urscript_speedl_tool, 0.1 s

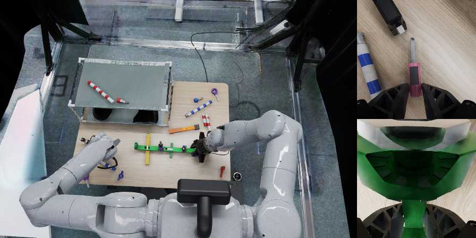R 62 1279 360, -48 88 3, -7 0 -100, 22. L -348 1270 349, -17 97 18, 73 0 69, 15. Camera 1304, 0 92 38, 100 0 0

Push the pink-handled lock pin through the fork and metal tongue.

speedl(in_tool([0.000, 0.000, 0.000, 0.00, 0.00, 0.00]), a=5) # right
rq_move(226) # right
speedl(in_tool([0.031, -0.004, -0.132, 0.00, 0.00, 0.00]), a=5) # left
rq_move(246) # left
